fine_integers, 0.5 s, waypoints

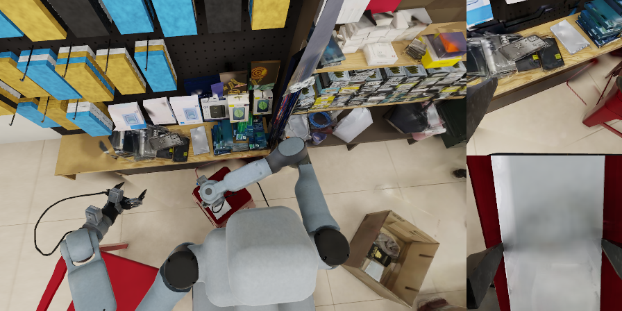R 258 149 274, 7 4 -100, 51 -86 0, 89. L 305 458 522, 75 -30 -59, -39 -92 -3, 101. Camera 52 55 1445, 35 -2 -94, -10 -100 -1
25838,14926,27388,-30038,-8248,-1159,8893,30540,45751,52183,26139,-5459,13403,10140

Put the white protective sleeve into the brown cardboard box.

28056,6578,32963,-30467,-5205,-1251,7675,30540,45751,52183,26139,-5459,13403,10140
